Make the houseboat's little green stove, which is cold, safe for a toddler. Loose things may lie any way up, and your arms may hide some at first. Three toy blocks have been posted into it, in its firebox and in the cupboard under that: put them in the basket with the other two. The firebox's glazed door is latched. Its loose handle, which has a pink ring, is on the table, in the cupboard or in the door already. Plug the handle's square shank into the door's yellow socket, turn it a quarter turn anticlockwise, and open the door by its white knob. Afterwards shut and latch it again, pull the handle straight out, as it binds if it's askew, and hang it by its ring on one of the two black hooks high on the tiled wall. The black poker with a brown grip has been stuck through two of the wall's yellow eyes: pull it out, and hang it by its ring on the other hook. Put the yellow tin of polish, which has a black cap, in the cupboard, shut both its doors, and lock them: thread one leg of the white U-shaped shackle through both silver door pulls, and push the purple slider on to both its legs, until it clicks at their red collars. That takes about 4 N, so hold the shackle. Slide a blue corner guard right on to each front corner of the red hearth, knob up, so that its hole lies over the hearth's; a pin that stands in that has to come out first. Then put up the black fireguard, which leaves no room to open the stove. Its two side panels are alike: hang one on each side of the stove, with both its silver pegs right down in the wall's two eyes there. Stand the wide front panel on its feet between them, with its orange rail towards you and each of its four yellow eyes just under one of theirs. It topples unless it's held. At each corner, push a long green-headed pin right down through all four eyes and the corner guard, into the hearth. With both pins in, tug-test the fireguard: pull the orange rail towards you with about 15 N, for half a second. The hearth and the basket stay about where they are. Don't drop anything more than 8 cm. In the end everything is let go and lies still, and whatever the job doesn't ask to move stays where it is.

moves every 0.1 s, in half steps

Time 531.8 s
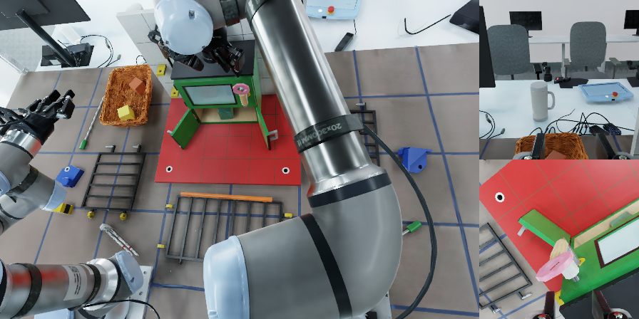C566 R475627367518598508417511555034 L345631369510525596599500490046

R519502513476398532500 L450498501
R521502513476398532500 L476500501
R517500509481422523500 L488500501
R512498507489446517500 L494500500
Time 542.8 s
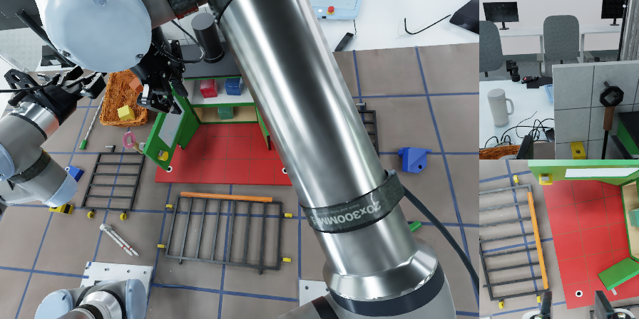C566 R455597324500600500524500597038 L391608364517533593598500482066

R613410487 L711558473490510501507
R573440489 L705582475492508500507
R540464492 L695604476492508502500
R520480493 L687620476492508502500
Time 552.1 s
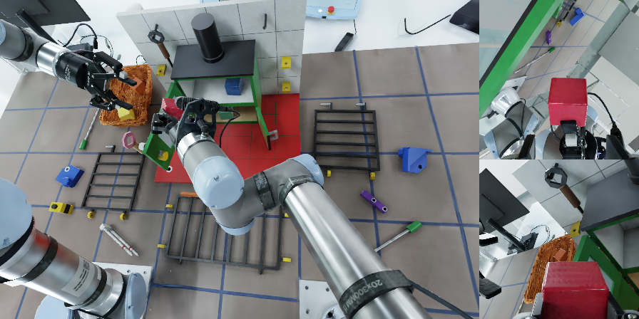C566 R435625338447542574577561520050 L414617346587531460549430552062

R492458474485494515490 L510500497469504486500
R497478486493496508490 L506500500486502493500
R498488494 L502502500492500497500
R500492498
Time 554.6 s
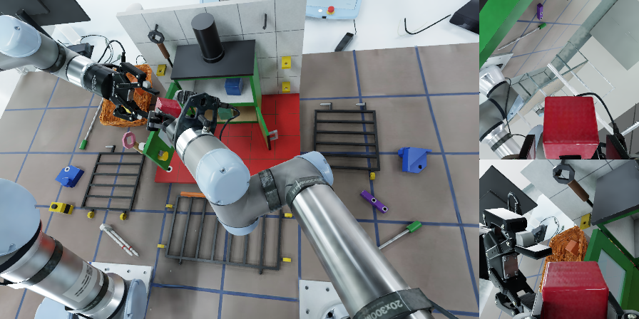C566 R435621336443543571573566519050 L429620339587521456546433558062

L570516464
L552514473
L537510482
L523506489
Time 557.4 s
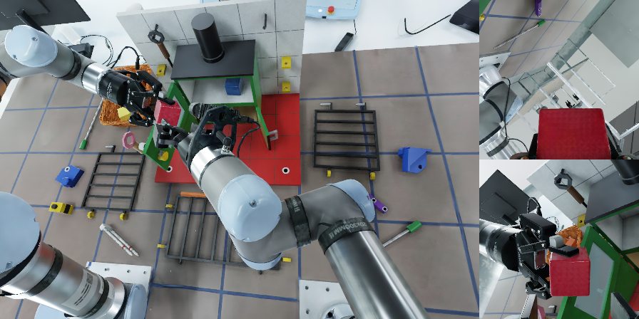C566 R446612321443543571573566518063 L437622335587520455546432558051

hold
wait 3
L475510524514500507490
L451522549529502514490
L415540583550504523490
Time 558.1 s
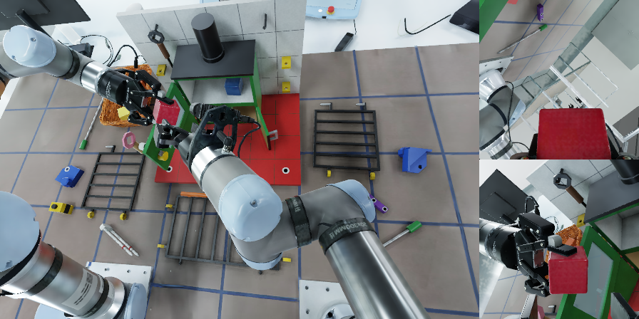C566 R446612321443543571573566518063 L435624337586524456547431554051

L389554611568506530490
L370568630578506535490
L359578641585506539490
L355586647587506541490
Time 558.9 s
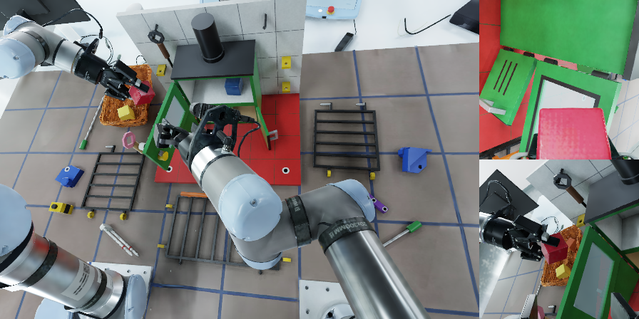C566 R446612322443543571573566518063 L403643369570570484571429502051

L357608641583506539490
L360612639581506539490
L362616637580508537490
L364620635578508537490
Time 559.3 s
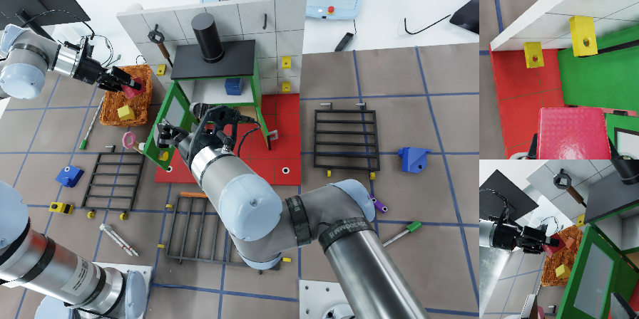C566 R446612322443543571573566518063 L386657386558581509581445478051

L366626633578508537490
L368630631576506535490
L370632628576506535490
L372634626574506535490
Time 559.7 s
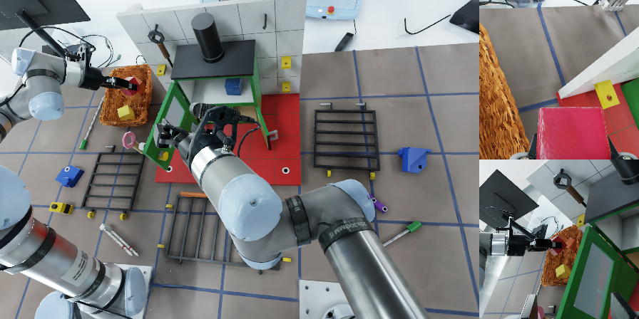C566 R446612322443543571573566518063 L371673402546582534586467461051

L374636624574506535490
L385628611566506532490
L396620601560504528490
L424588569543504521490
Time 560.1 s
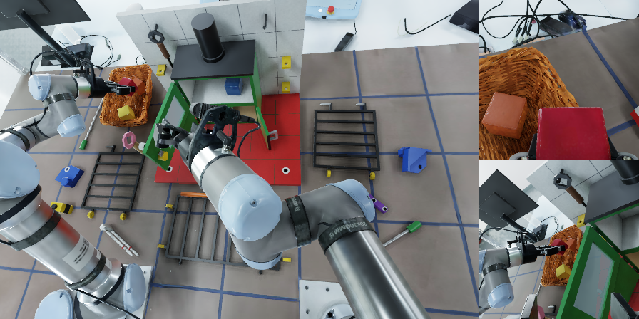C566 R446612321443543571573566518063 L356688417537575556588492453051

L453558543529502512490
L473534524516502507490
L487518511508500503490
L494510504
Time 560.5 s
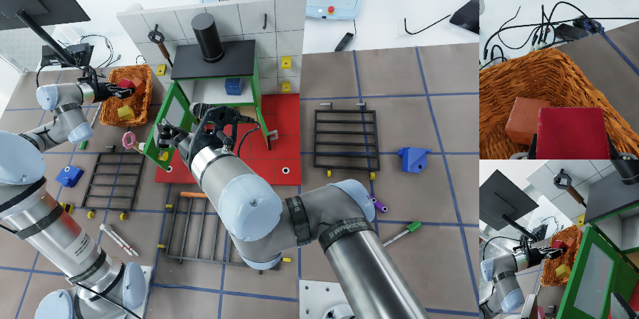C566 R446612321443543571573566518063 L352693421534570562588500452051

L496506502
hold
hold
hold
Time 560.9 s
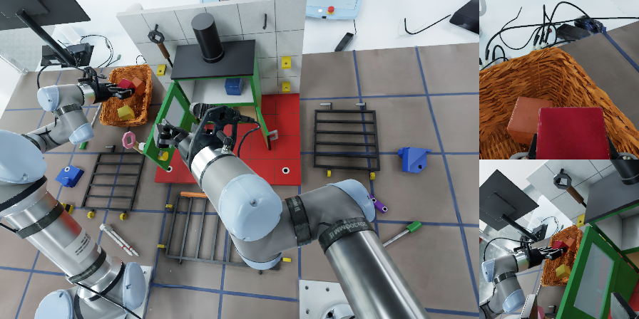C566 R446612321443543571573566518063 L352694421534570563588500452051

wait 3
L502522498498502500490
L504544498
L502570498
L502588500
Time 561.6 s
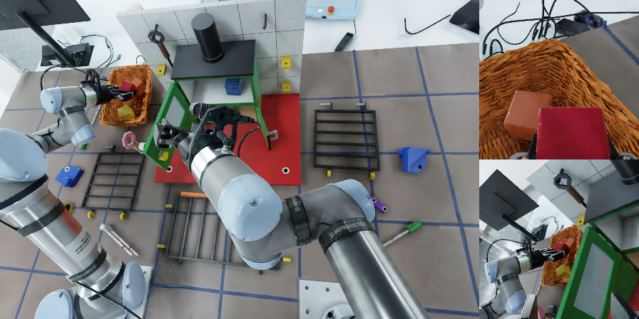C566 R446612321443543571573566518063 L352698421534571562588500452051

L502594500
L502596500
L502582500
L502568500
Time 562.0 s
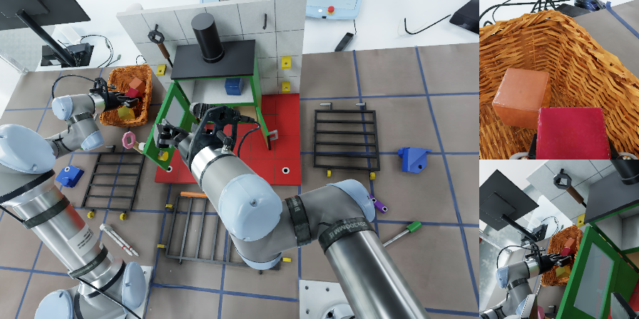C566 R446612321443543571573566518063 L352709421534571562588500452051

L502546500
L502528500
L502516500
L502508500
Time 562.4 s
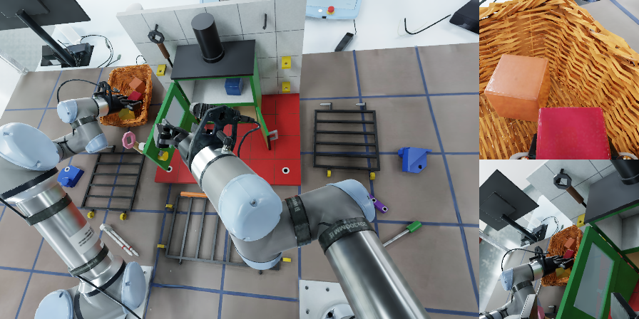C566 R446612321443543571573566518063 L352714421534571562588500452051

L502504500
hold
hold
hold
hold
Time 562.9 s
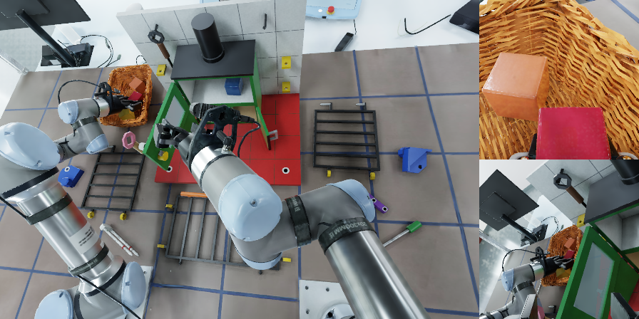C566 R446612321443543571573566518063 L352714421534571562588500452051

L500496500498500502514
L500496500498500502511
L498496500498500502511
L498492500500498502511
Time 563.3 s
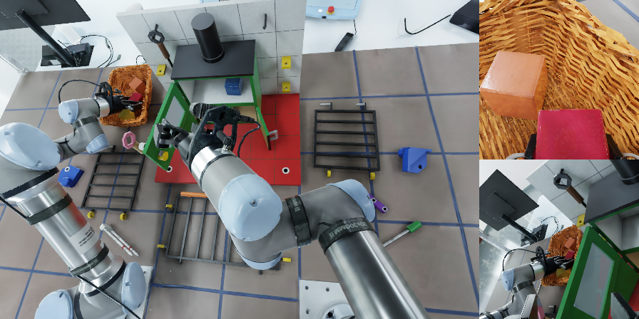C566 R446612321443543571573566518063 L352715420534572561587500452058

L498472502500498502506
L498454502
L500420502
L500392500
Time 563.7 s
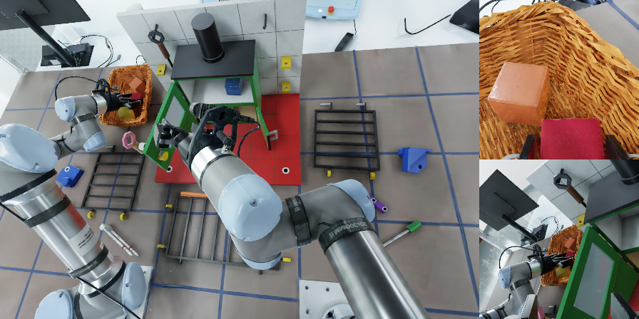C566 R446612321443543571573566518063 L352709421533572561588501452061

L500368500
L500350500
L500382500
L500418500
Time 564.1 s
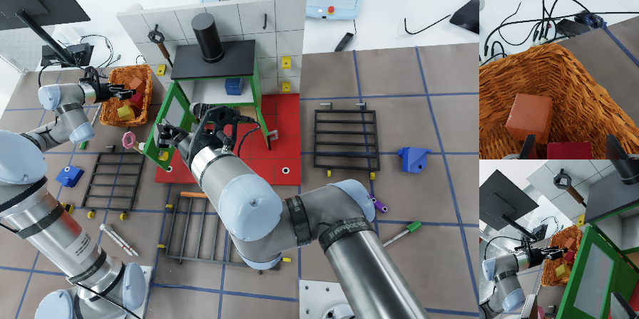C566 R446612321443543571573566518063 L352693421533572561588501452061

L500454500
L500478500
L500492500
hold
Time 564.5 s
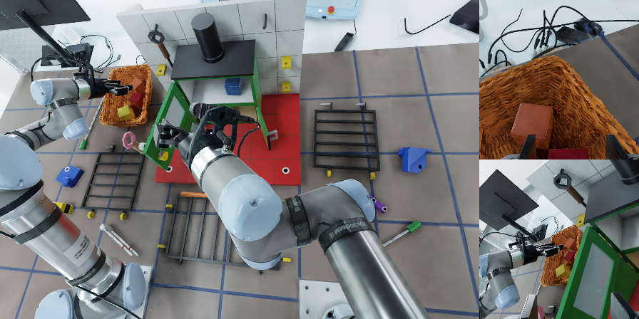C566 R446612321443543571573566518063 L352688421533572561588501452061

L500508500
L500510500
L500510500
L500510500
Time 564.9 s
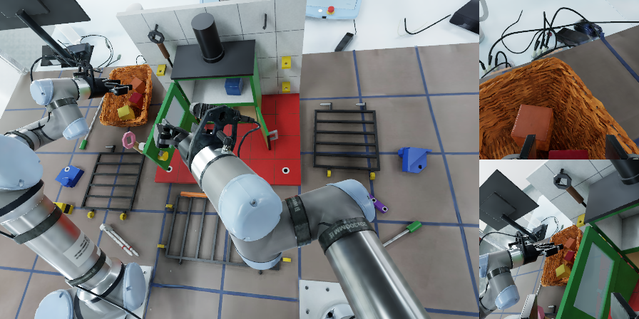C566 R446612321443543571573566518063 L352688421533571562588501452061

L500510498
L500508498
L500504498
hold
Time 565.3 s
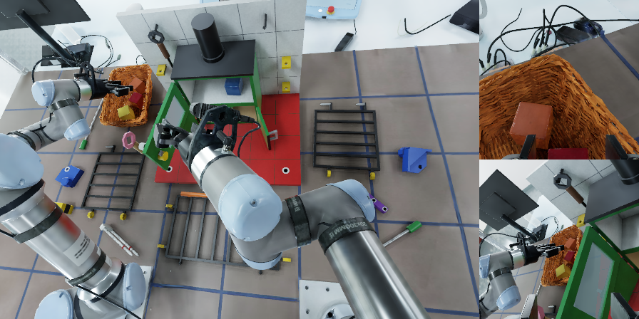C566 R446612321443543571573566518063 L352689421533572562588501452061

hold
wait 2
R507524522507508490500
R515548545513514481500
R527584576522524467500
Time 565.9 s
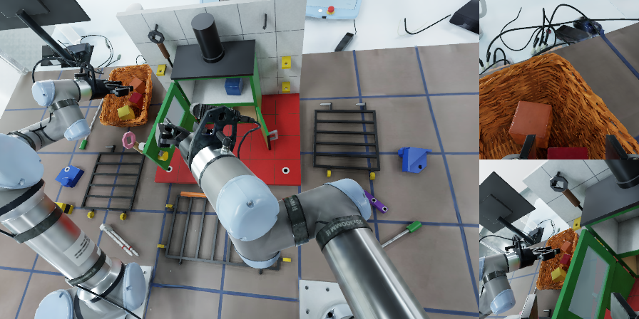C566 R447615324447543573576563518063 L352689420533572561588500452061

R534612602529532454500
R542632620533538446500
R546644629534540440500
R548648633532544438500
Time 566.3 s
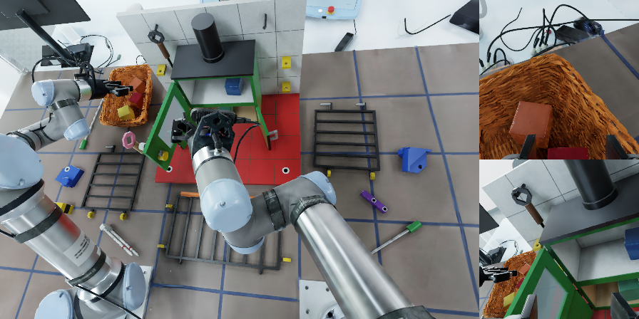C566 R452630338468542585589543513063 L352689420533572561588501452061

R551648635532544438500
R551650635528546438500
R550652633526548438500
R546640623523546444500
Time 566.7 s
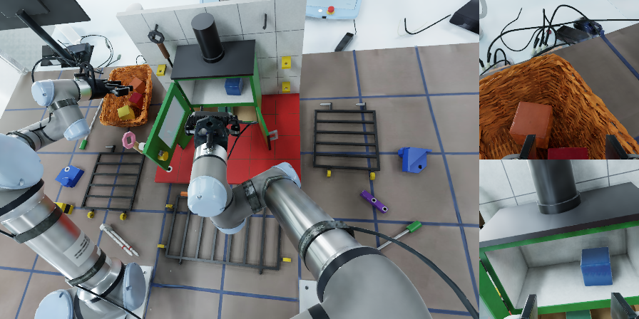C566 R458647355495535593598518499063 L352689420533572561588501452061

R541630612519542451500
R529594578512530465500
R519564549507520478500
R510536525503512488500
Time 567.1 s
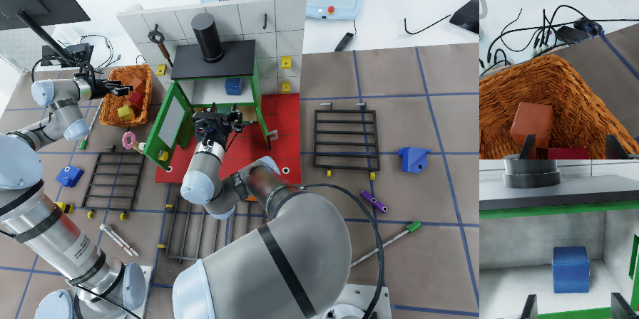C566 R462660365514529595599502485063 L352689421533572562588501452061

R505518514502506494500
R502508506
R500504504
hold
